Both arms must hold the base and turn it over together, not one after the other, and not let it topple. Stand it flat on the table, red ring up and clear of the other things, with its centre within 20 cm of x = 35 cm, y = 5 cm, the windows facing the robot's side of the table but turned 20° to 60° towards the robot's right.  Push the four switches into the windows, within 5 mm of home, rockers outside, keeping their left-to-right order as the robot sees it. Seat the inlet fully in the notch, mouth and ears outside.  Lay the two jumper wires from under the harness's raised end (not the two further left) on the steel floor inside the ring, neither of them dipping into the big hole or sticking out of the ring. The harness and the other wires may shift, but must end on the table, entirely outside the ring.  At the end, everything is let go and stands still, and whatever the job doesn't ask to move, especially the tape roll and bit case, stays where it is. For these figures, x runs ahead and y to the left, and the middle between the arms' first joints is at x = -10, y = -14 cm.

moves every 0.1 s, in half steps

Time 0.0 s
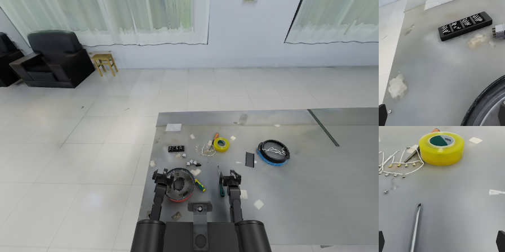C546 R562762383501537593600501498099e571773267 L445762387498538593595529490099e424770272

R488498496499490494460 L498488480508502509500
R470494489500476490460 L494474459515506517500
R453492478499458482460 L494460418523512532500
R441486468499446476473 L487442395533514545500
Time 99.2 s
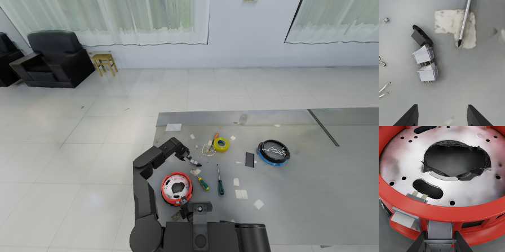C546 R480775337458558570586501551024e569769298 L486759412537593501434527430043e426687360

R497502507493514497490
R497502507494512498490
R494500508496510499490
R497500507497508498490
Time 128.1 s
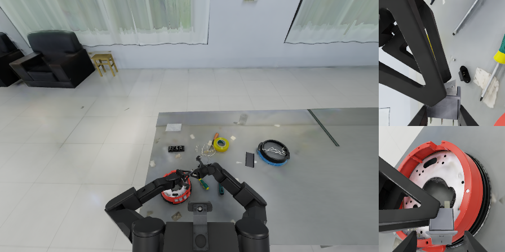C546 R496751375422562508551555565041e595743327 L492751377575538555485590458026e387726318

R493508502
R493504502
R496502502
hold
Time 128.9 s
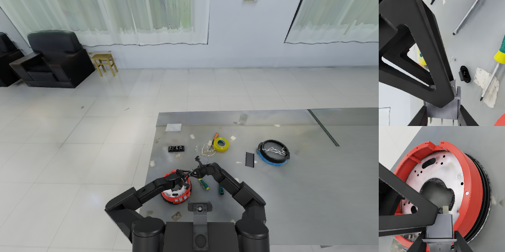C546 R495752375423563508551555566024e594743328 L492751377575538555486590458026e387726318

R500500500499500502477
R500500500500500500477
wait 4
L498502499500500500519
L498502499500500500519
L498502499499500502517
hold
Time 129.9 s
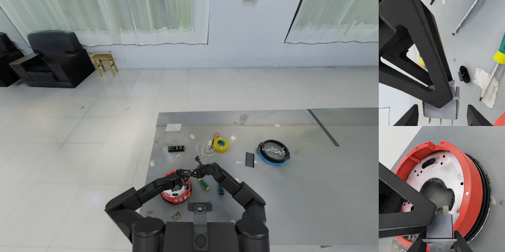C546 R495752375423563508551555566024e594743328 L492751377575538555486590458043e387726318

hold
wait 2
L489490494
L477482487
L450470483
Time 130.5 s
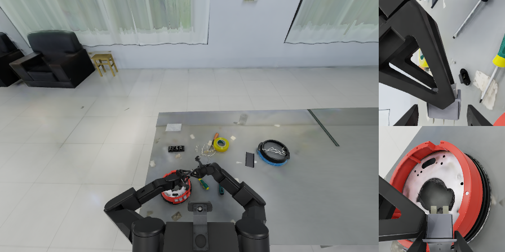C546 R495752375423563508551555566024e595743327 L491749375576537554486590458043e385725316

L420464488
R511502480510498500490 L415472504
R523506462521496499490 L425482517
R527536414543490494490 L462496526489492504500
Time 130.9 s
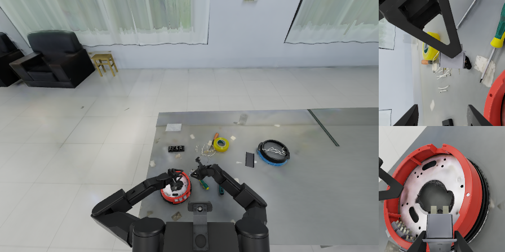C546 R496752374422561512551551570024e596743326 L480744374576537553485590459043e377716310

R526564380557486489490 L485506534480484509500
R515574350554478490490 L514498550470480515500
R509566354557478492490 L538496558459476516500
R505562394541484494490e531522413 L546492567461474517500
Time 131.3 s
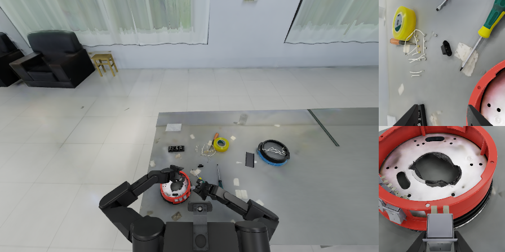C546 R499764355424555535547507588024e607748308 L480747379563559551484574434043e382716319

R498568419521488496490e512522433 L542502566458472518500
R487550477511496499490 L544518561454472519500
R481544498 L549524560453472521500
R482526516 L557528553453472521500
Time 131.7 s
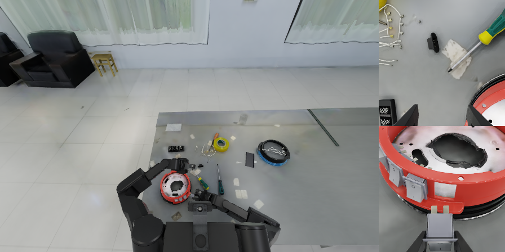C546 R497775346423553536542499591024e607752301 L491749389542584535492541409043e402715340

R480508512 L558532552451472523500
R491500505 L563536546450472521500
R497502500 L565538547451470523500
R500504497 L551530538462476518500
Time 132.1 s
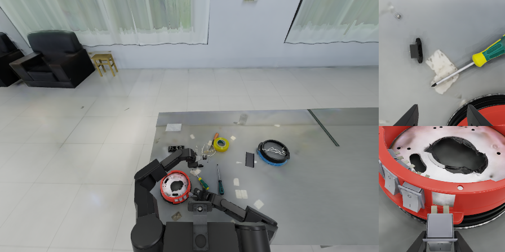C546 R495775347423553536542499591024e604753302 L505755395525596509505508400043e423712354

L535524533473480514500e574454539
R500504497 L508514522487488507500e531460522
R500504497 L486504524501494508500
L491500511
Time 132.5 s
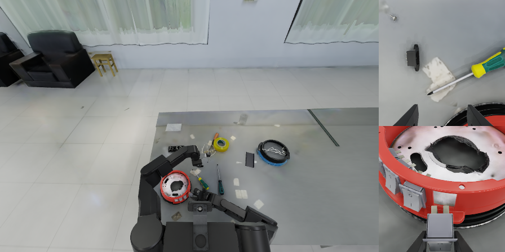C546 R495775347423553536542499591024e604753302 L509757398521598502511499401043e431707358

L492502507
L492502507
L492502507
L496502505
L498502503
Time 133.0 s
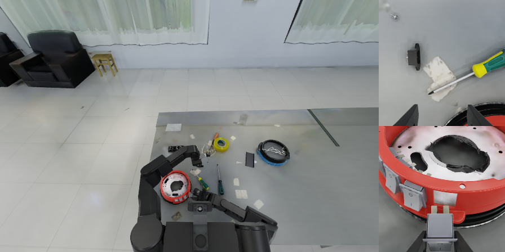C546 R495776347423553535541499591024e604753302 L508757398521598502511499401043e431707358

hold
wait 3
R493498505
R489498507
R487498507
